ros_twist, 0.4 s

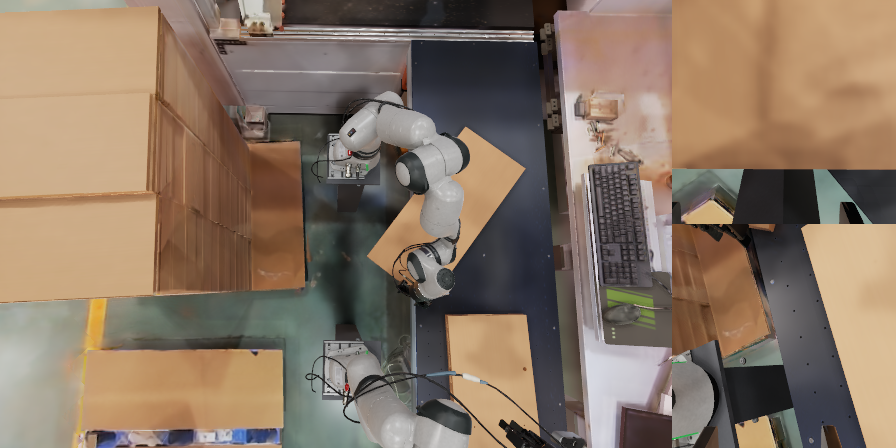R 426 -530 343, -44 37 -82, 81 -24 -54, 57. L 186 -164 15, -17 -22 -96, 79 -61 0, 81. Camera -114 -91 1513, 0 15 -99, 100 2 0

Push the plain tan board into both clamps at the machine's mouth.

right_twist: {linear: {x: 0.000, y: 0.000, z: 0.000}, angular: {x: 0.00, y: 0.00, z: 0.00}}
right_gripper: {position: 0.057}
left_twist: {linear: {x: 0.031, y: 0.036, z: -0.017}, angular: {x: 0.02, y: -0.01, z: 0.00}}
left_gripper: {position: 0.080}
